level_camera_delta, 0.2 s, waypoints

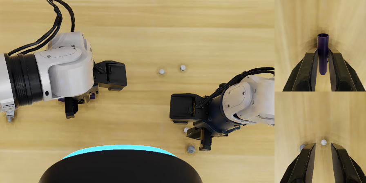R 94 810 196, -38 93 2, 8 1 100, 19. L -79 828 251, 0 100 -1, 11 -1 -99, 12. Camera 842, 1 95 30, 100 -1 0

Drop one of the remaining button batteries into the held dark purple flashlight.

R500500501500500499499 L501499500500500499488
